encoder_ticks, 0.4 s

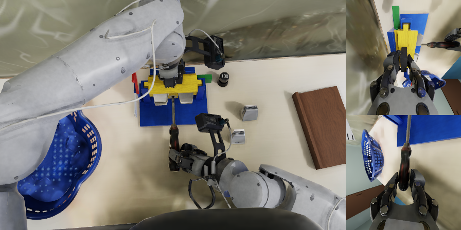R joints -50 -44 22 -124 17 41 9, 337 18 53, 42 66 -62, 12 -72 -69, 29. L joints -26 -85 34 -60 -15 -40 -58, 504 30 138, 2 -9 -100, -100 -5 -1, 15. Camera 189 27 908, 28 0 -96, 0 -100 0
1481,1552,2298,638,2244,2514,2153,29,1754,1078,2439,1364,1877,1592,1384,15

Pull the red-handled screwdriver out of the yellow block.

1589,1561,2196,577,2099,2578,2319,0,1763,1084,2419,1365,1889,1594,1369,0
